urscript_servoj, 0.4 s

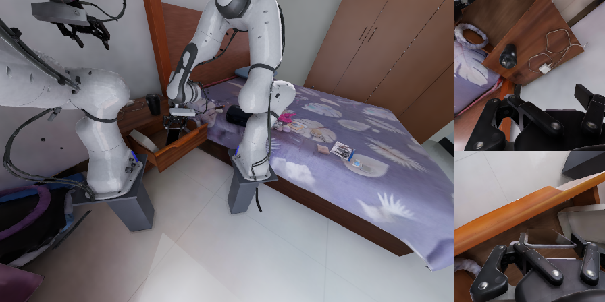R joints 19 28 28 -139 -1 165 24, 297 88 -6, -14 17 -98, -32 92 20, 79. L joints 4 -62 9 -161 2 127 7, 350 365 397, 48 -2 -87, 0 100 -2, 88. Camera -507 3 538, 71 -25 -65, -22 -97 12
servoj([0.3343, 0.4970, 0.4805, -2.4205, -0.0242, 2.8826, 0.4203]) # right
rq_move(29) # right
servoj([0.0650, -1.0888, 0.1503, -2.8123, 0.0407, 2.2219, 0.1220]) # left
rq_move(1) # left

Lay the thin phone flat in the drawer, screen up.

servoj([0.1718, 0.5647, 0.5990, -2.3427, 0.1895, 2.7813, 0.4527]) # right
rq_move(145) # right
